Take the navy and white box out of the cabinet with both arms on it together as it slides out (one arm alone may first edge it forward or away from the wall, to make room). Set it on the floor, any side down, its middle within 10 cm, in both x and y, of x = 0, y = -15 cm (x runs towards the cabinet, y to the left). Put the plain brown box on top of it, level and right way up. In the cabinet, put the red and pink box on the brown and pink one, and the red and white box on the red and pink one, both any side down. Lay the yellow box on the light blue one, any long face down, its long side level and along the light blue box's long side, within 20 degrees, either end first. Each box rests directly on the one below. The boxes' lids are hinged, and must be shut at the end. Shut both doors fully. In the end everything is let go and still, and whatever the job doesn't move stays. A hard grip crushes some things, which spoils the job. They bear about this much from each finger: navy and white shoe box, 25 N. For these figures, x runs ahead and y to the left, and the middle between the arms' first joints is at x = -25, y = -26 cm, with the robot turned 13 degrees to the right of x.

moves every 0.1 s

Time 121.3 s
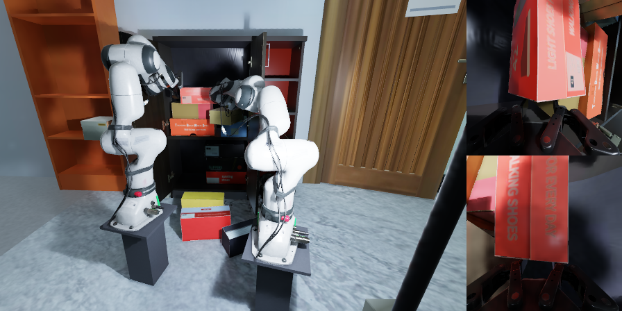C519 R482525664467520592497402520056e528521498 L402525653517558580508580440057e397481486

hold
hold
hold
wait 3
R503500486 L498498490
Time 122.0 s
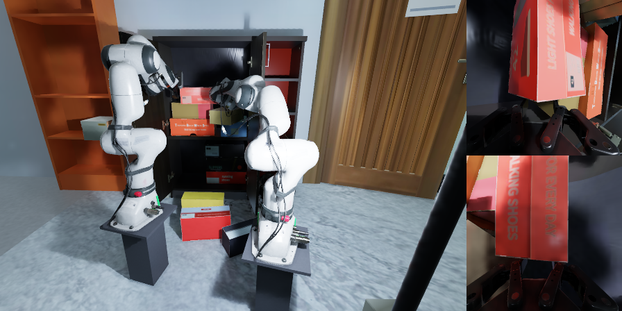C519 R483525664467519592497402520056e529519497 L402525653517558580508580440057e397481486

R507499471499499500500 L496497478
R509500458 L493495467499500500500
R503502448496496500500 L495502459497500499500
R497506443495496499500 L497509454496500499500
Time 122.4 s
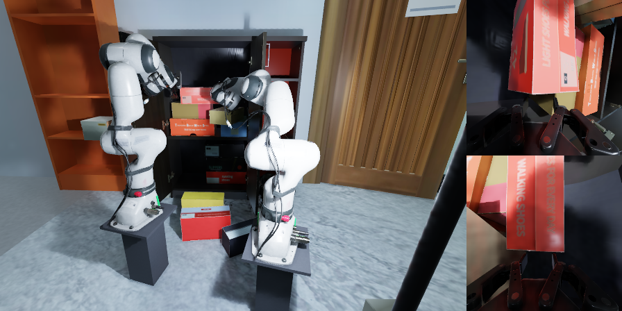C519 R485524655466519592499402519056e535511492 L401525648517558580509580440057e398480481

R492510441494495499500 L501517452494501499500
R494511455495497498500 L502515462495501499500
R492514458495497498500 L504521465495501498500
R491514460495497499500 L507525467494502498500
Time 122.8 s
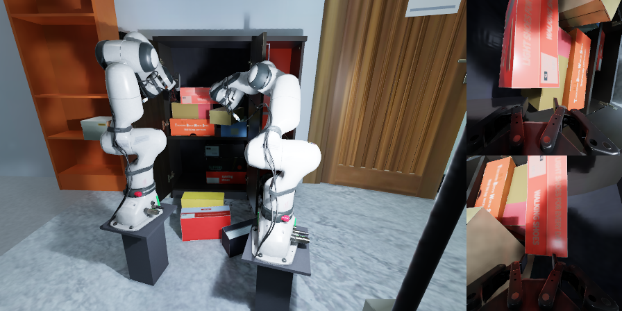C519 R481527641463524590496403524056e541501484 L401531639518560578510577438057e399479474

R488514458495497500500 L509532465494502498500
R492509468496498501500 L509524471495502498500
R491509467496498501500 L510526471495502498500
R489508467496498502500 L511528471495501497500
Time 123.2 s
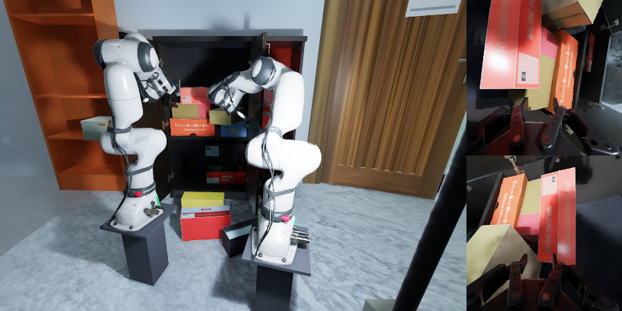C519 R476532630460528587493404527056e543497478 L403540633519564574510574433057e399479471

R485509463495498503500 L512533469494501497500
R489505472496499503500 L510525475496501498500
R489506472496499502500 L510526475496501498500
R489507471495499502500 L510528475496501498500
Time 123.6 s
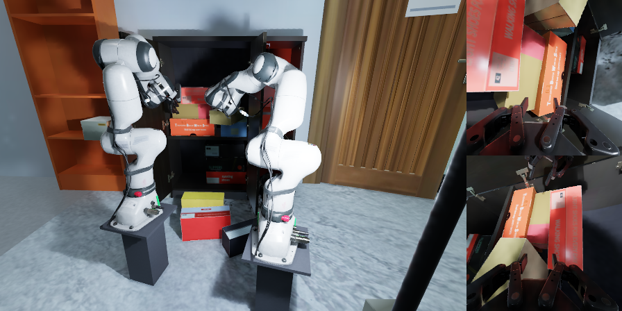C519 R471537621457531585491405531056e544494474 L406550627521568570512570429057e399479469

R487508468494498503500 L512533473495501498500
R491503476496499503500 L509525477497501498500
R493505476495500503500e498490483 L509526477497501498500
R493508477495500503500e496490483 L509527476496501498500
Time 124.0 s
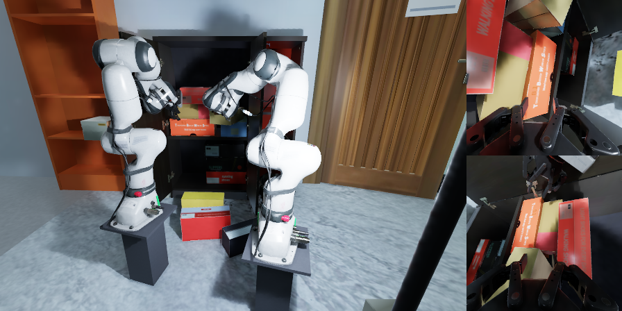C519 R466542612454535581490407535056e544491471 L408561621523571567512566426057e399479469

R491512474494500502500 L511532473495501497500
R496508481495501502500 L509524478496501498500
R499510483495501501500 L509525478496501498500
R499511484494501501500 L509528478495501497500
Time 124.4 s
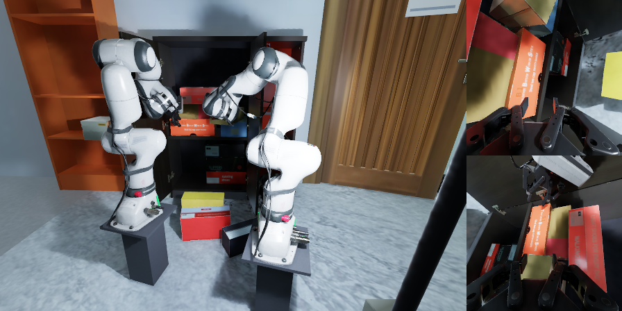C519 R463550604453540578489409540056e543489468 L410571615525574563513562422057e399479469

R498516482493500501500 L510534476494501497500
R498510487494500501500 L508526481496501498500
R499515488493500501500 L508528481495501498500
R501520490492501501500 L508531482494501497500
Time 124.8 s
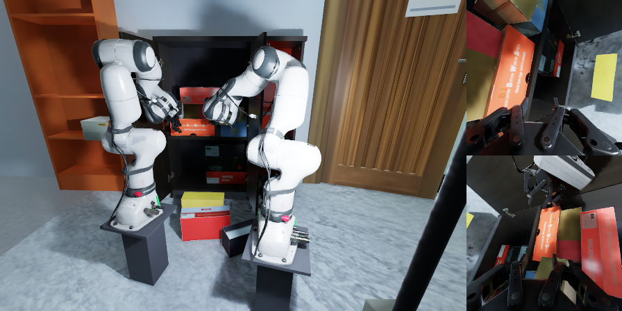C519 R462559598452546575487412546056e543489467 L412580609527576559514557419057e399479469

R502526489491501501500 L508538480493501497500
R502517494493501501500 L507529485494502497500
R505519498493502501500 L507529486494502497500
R508523503492502502500 L507527487494501497500
